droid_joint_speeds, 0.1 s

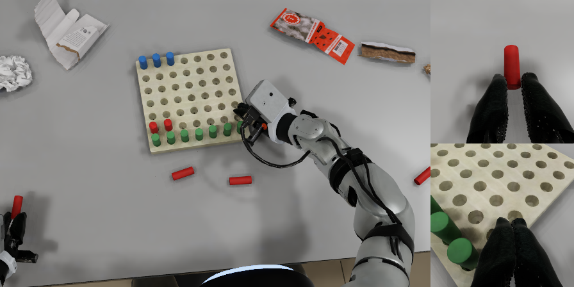R joints -44 -33 73 47 62 -4 22, 401 -61 23, 59 64 -50, 74 -67 1, 0. L joints -12 87 -83 13 -91 -35 -13, 242 339 46, 84 -14 -53, -15 -99 1, 12. Camera 7 31 963, 34 -4 -94, -11 -99 0

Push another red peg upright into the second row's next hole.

[0.00, 0.00, 0.00, 0.00, 0.00, 0.00, 0.01, 1.00, -0.15, -0.02, -0.21, 0.21, 1.58, -0.28, 0.97, 1.00]
